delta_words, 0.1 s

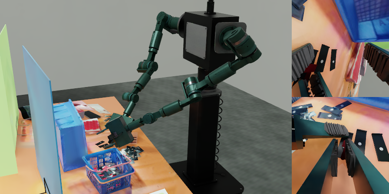R -194 886 1685, -44 66 -61, -81 0 58, 12. L -240 860 1662, -84 51 19, -46 -85 25, 80. Camera 911, 0 34 94, 100 0 0

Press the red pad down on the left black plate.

R left 1 up 3 near 1 close 12 L right 0
